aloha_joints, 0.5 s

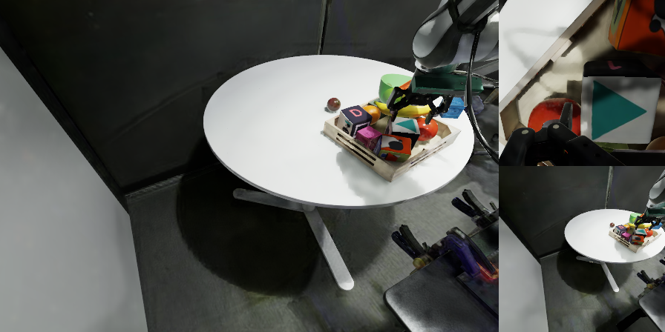R joints 2 23 -14 -132 11 153 21, 509 -113 99, -1 0 -100, 65 76 0, 88. Camera 148 550 571, 65 -25 -71, -43 -90 -8
[0.042, 0.399, -0.240, -2.303, 0.200, 2.674, 0.366, 1.00]

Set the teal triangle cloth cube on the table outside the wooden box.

[0.036, 0.419, -0.226, -2.301, 0.203, 2.698, 0.368, 1.00]
